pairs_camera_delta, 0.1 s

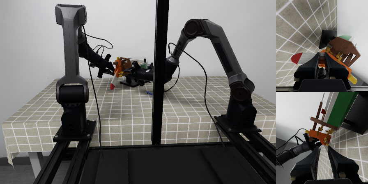R -53 -103 952, -80 -15 58, 28 77 58, 26. L -140 -110 1008, 62 45 64, 31 -89 33, 15. Camera 375, 0 -93 -37

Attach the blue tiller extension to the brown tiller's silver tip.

R: position x=+22 y=+4 z=-17 rotation rx=+1.0 ry=+4.2 rz=-8.9 grip=-1 | L: position x=+6 y=+1 z=-6 rotation rx=+0.1 ry=-6.6 rz=-2.7 grip=-15
